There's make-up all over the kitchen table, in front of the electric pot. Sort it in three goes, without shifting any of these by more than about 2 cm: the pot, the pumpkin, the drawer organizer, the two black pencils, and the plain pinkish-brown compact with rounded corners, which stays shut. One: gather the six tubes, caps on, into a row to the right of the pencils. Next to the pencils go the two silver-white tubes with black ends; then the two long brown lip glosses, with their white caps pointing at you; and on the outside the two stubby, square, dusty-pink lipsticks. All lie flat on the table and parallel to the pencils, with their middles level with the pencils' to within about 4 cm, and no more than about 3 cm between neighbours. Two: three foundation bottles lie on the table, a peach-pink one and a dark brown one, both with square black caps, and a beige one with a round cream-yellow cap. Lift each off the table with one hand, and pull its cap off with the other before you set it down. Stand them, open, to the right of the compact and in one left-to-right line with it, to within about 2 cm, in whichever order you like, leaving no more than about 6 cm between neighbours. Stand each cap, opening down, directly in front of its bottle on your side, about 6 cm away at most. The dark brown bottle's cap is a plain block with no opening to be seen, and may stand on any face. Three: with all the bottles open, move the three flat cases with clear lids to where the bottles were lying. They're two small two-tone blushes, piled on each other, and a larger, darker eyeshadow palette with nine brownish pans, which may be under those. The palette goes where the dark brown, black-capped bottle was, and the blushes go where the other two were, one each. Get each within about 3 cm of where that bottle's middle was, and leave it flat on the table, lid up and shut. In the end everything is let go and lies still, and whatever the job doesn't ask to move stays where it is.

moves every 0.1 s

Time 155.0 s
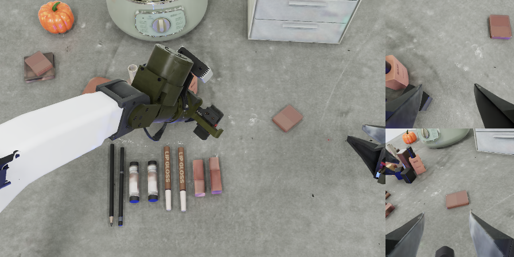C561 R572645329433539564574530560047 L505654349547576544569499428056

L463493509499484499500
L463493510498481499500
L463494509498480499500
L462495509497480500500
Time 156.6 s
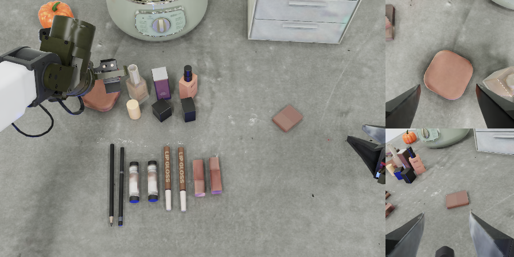C561 R572645329433539564574530560047 L446653361493585553598496519060

L462498514497479501500
L463498514497479501500
L464499515498479501500
L465500516498480501500
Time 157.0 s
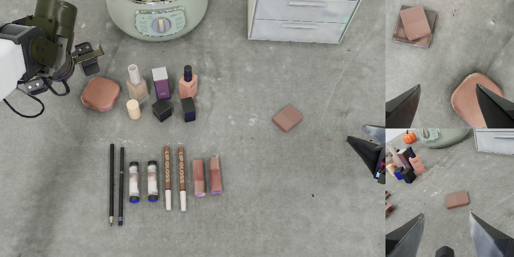C561 R572645329433539564574530560047 L433654367480587545590498543060

L466501519498481501500
L467502520497481501500
L472504520498485501500
L476505516498489501500
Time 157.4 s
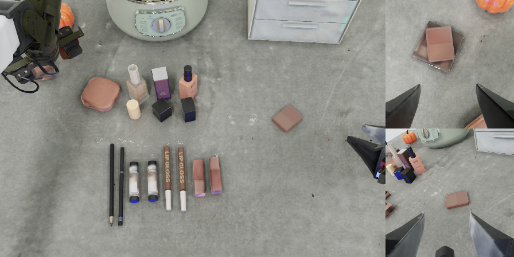C561 R572645329433539564574530560047 L422656376472588538580500560060

L481503513499492501500
L484502511500495502500
L487502509500496502500
L489501508500497502500
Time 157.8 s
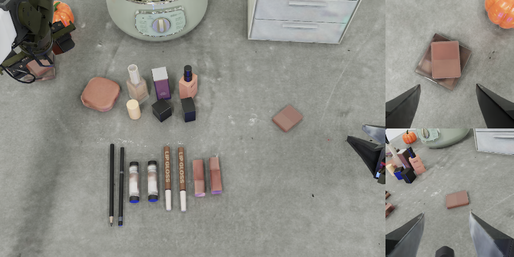C561 R572645329433539564574530560047 L418659380470589535577500564060

L491500506
L492500505
L494499503
L494499503
